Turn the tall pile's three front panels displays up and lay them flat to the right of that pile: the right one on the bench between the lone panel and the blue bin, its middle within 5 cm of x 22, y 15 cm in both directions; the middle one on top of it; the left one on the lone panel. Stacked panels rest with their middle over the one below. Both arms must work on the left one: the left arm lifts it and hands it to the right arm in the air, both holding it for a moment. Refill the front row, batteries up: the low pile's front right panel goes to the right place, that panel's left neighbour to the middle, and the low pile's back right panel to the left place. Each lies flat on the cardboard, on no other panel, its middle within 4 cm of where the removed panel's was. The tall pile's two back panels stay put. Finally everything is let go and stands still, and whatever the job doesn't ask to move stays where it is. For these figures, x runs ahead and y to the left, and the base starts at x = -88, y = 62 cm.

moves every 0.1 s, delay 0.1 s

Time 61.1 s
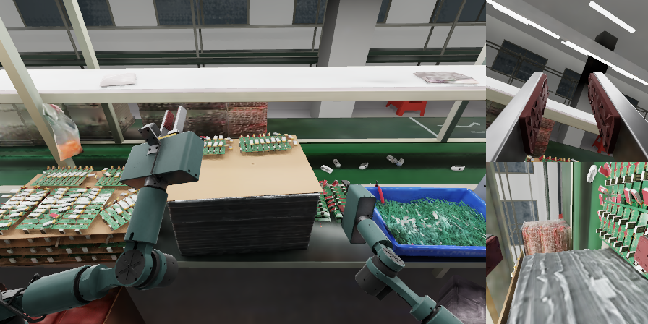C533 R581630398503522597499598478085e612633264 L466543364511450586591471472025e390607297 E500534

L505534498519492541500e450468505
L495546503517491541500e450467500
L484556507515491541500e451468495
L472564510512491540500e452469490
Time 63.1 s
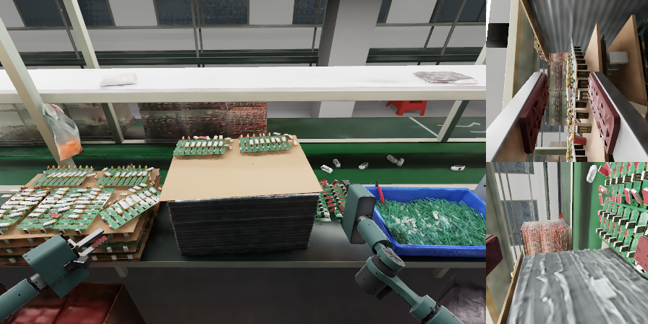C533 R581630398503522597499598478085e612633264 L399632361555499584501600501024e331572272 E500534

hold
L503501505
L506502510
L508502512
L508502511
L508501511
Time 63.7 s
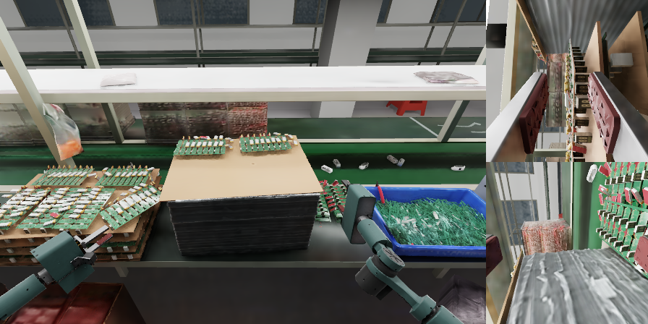C533 R581630398503522597499598478085e612633264 L401633364555499584500600501024e333572275 E500534

L508501512
L508501512
L508500512
L508500512
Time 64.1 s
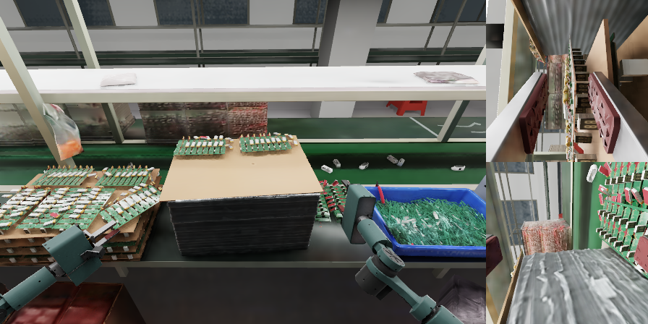C533 R581630398503522597499598478085e612633264 L404633369555499584500600501024e336573279 E500534

L508500512
L506501507
L502501502499500500476
L500502500499500500476
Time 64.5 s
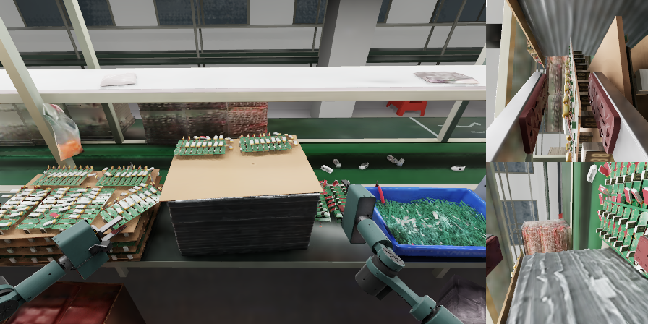C533 R581630398503522597499598478085e612633264 L407633373555499584500600501018e339573282 E500534

L500503499499500500489
L500503500
L500495500
L501487499
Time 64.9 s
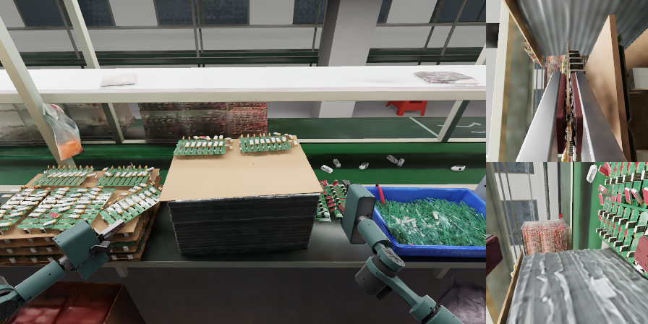C533 R581630398503522597499598478085e612633264 L406634373555500584500600500002e338573282 E500534

L501476496
L502469494
L503460490501493500499
L505454486501487500499
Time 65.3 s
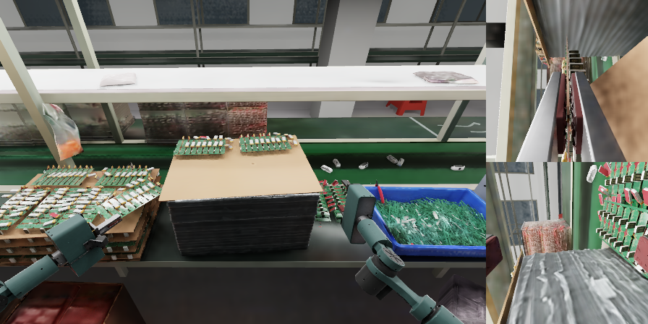C533 R581630398503522597499598478085e612633264 L407624370553501585499600499002e334569277 E500534

L505454483500484499499
L505456482500484498499
L506458480499484498499
L507458478499484499499
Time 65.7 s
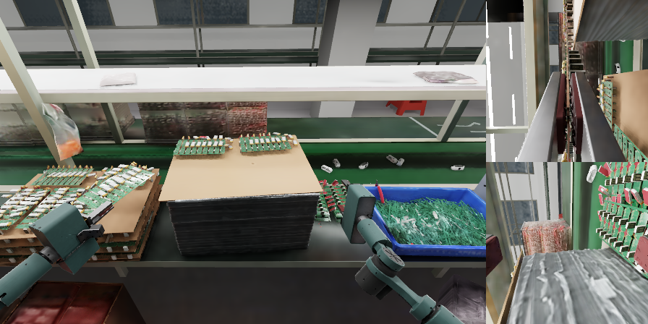C533 R581630398502522597499598478085e612633264 L410605363533500595499600500002e330567269 E500534

L508458477499484499499
L510459477499485499499
L509466480499485499499
L508471482500485500499
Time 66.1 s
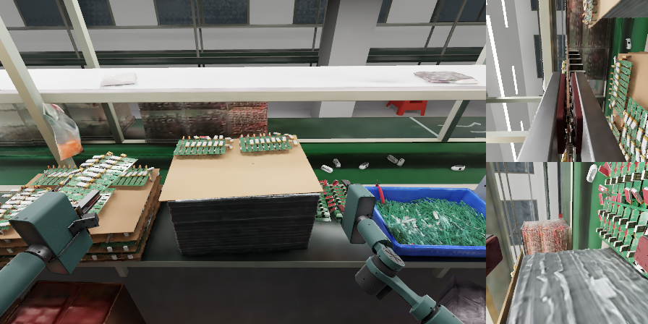C533 R581630398502522597499598478085e612633264 L413587354509501600500600499002e335566279 E500534

L506484490500492500499
L505497497
hold
hold
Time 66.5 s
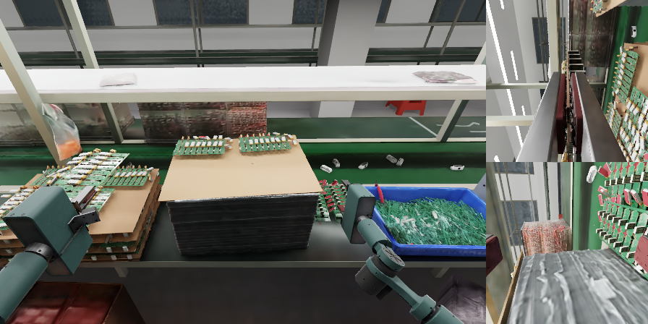C533 R581630398503522597499598478085e612633264 L415582350499501600500600499002e344565290 E500534

hold
L501500502e501500501
L505502505501501502499e504501504
L511505509501502503499e508503508
L516508514502502503499e514505512
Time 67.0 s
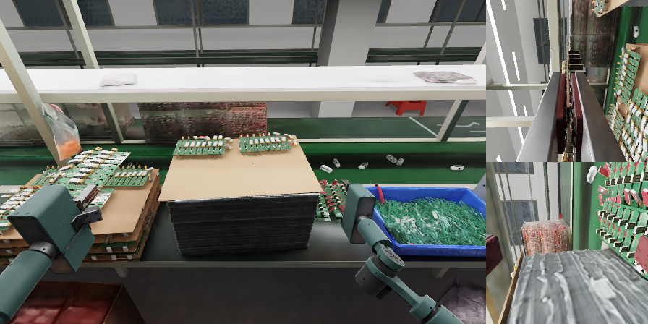C533 R581630398502522597499598478085e612633264 L416582352500500600499600500002e346565292 E500534

L522511518503502504499e519506517
L528512521503502505499e524508519
L533512523503503506499e527509520
L538513525503504505499e531510520
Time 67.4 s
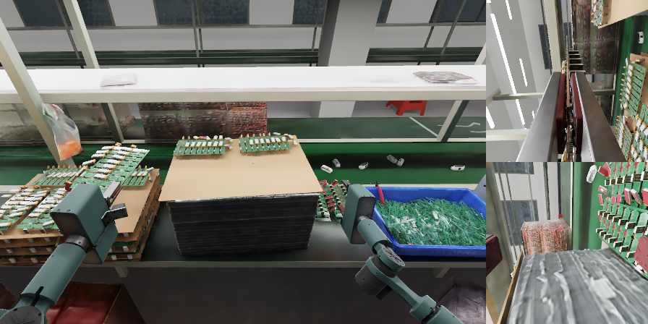C533 R581630398503522597499598478085e612633264 L426586360503496600492600504002e354568298 E500534

L543513526504503505499e536513520
L548513526504503504499e541516520
L552512525504503503499e544517518
L555510524504503503499e548517515
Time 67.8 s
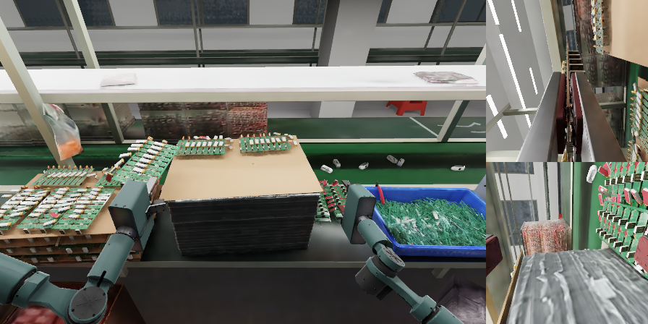C533 R581630398503522597499598478085e612633264 L444591371508490599486598511002e370573306 E500534

L558509522503502502499e550519512
L559507520503501500499e553520508
L560506516e555520504
L560505513501501498499e555519500
